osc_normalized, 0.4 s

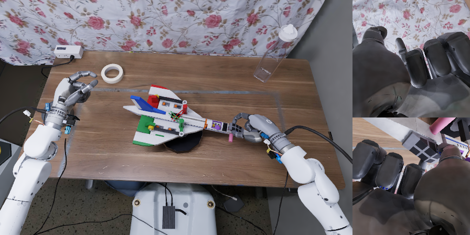R 475 -227 183, 13 62 -77, -98 20 -1, 25, tips -38 -150 232, -35 -184 234, -13 -144 135, 8 -147 132, 28 -154 129. L 575 288 349, 35 -93 2, 91 34 -25, 21, tips -58 150 224, -58 179 224, -25 147 126, -5 154 128, 13 161 121. Camera 149 4 947, 43 0 -90, 2 -100 1

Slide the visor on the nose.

[0.005, 0.023, 0.002, -0.188, 0.028, 0.001, 1.00, 0.000, 0.000, 0.000, 0.000, 0.000, 0.000, 0.000, 0.000, 0.000, 0.000, 0.000, 0.000, 0.000, 0.000, 0.000, 0.000, 0.000, 0.000, 0.000, 0.000, 0.000, 0.53, 0.000, 0.000, 0.000, 0.000, 0.000, 0.000, 0.000, 0.000, 0.000, 0.000, 0.000, 0.000, 0.000, 0.000, 0.000]
